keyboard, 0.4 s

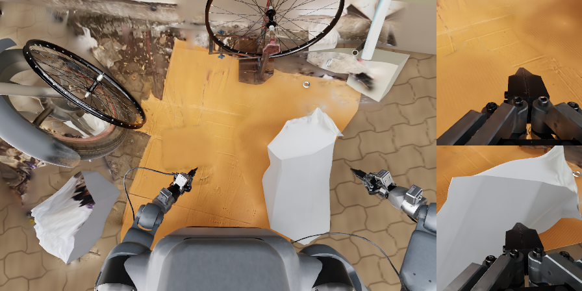R 505 1003 129, -51 62 59, 75 -2 66, 0. L -123 1136 152, 53 52 67, 80 -2 -60, 0. Camera 1319, -2 97 22, 100 2 0

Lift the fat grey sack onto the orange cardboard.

R> d14 f22 s4 k1 q5 l1 L> d57 f11 w1 i1 e6 l1
